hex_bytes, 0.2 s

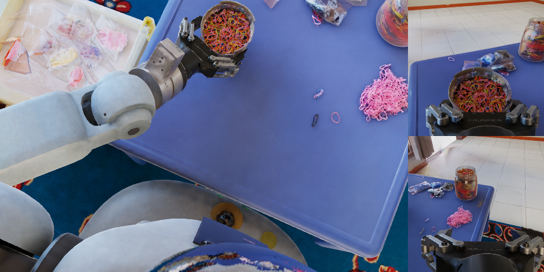R 414 807 22, 13 58 81, 99 0 -16, 104. L 47 921 347, 58 55 60, 72 0 -70, 91. Camera 1391, 0 99 16, 100 0 0

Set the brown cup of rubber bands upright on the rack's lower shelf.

8008008008008008000007FE7FD7FF800800800839
